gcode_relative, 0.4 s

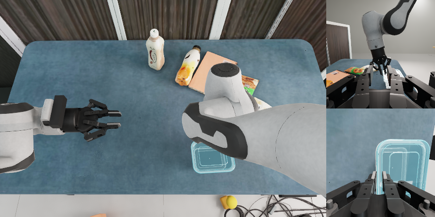R 443 -172 82, -24 -5 -97, -97 -7 24, 11. L 449 147 232, 4 -100 -1, -100 -4 1, 27. Camera 198 -20 873, 41 3 -91, 3 -100 -2

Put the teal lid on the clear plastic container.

T1 G91 G1 X0.1 Y-0.6 Z0.0 A0.1 B-0.2 C0.0 S2.4
T2 G91 G1 X0.0 Y0.0 Z0.0 A0.0 B0.0 C0.0 S27.0
